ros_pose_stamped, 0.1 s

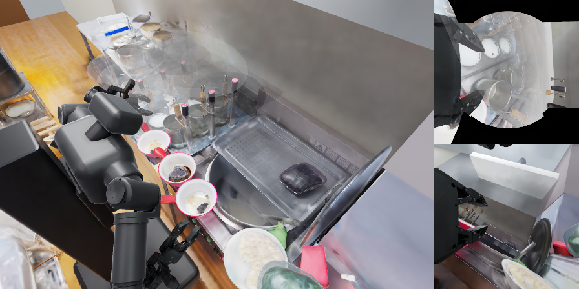R 139 -288 138, 91 10 41, 42 -41 -81, 60. L 373 429 144, 75 -32 -57, -40 -92 -1, 108. Camera -37 -647 1078, 42 51 -76, 77 -64 0
right_pose: {position: {x: 0.1387, y: -0.2882, z: 0.1376}, orientation: {x: -0.477, y: 0.257, z: -0.690, w: 0.479}}
right_gripper: {position: 0.0596}
left_pose: {position: {x: 0.3732, y: 0.4292, z: 0.1438}, orientation: {x: 0.868, y: -0.186, z: 0.453, w: 0.089}}
left_gripper: {position: 0.1080}

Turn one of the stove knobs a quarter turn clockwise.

right_pose: {position: {x: 0.1446, y: -0.3057, z: 0.0554}, orientation: {x: -0.529, y: 0.285, z: -0.666, w: 0.443}}
